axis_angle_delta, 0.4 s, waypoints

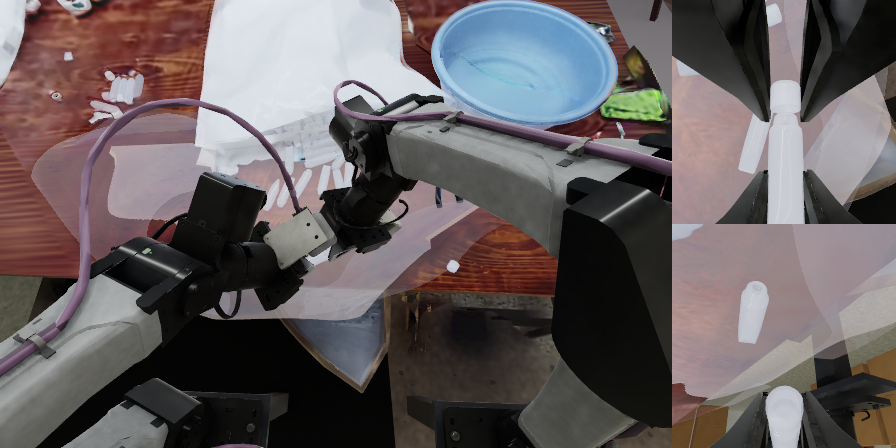R 249 37 82, -30 44 -84, -83 -55 1, 17. L 223 77 92, 30 -48 -83, -83 -56 2, 16. Camera 67 10 574, 42 4 -91, 3 -100 -3

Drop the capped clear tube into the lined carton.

right position: -0.7 1.3 0.7; rotation: 0.98 0.13 -0.16 0.8; gripper: 0.1
left position: 0.4 -0.2 0.3; rotation: -0.52 -0.85 -0.05 1.8; gripper: 0.2
